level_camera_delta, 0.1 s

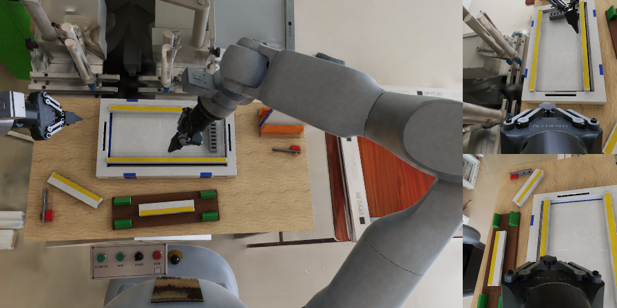R -16 798 233, -46 84 -29, -11 27 96, 0. L -212 757 281, 47 84 29, 12 27 -96, 0. Camera 1068, 15 95 27, 99 -16 0

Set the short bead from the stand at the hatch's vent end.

R499524500500500500501 L500500500
